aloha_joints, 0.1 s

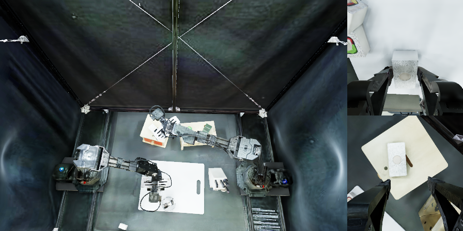R joints -19 24 -20 -17 57 34, 227 63 193, 38 36 -85, 70 -72 0, 56. L joints -2 18 20 -24 52 100, -77 82 26, -34 0 -94, 4 -100 -1, 36. Camera -206 -7 1256, 44 1 -90, 2 -100 1
[-0.028, 0.317, 0.349, -0.424, 0.912, 1.753, 0.57, -0.325, 0.419, -0.343, -0.292, 1.001, 0.589, 0.88]

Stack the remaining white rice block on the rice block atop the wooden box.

[-0.015, 0.279, 0.345, -0.413, 0.949, 1.745, 0.38, -0.295, 0.291, -0.190, -0.311, 0.979, 0.624, 0.89]
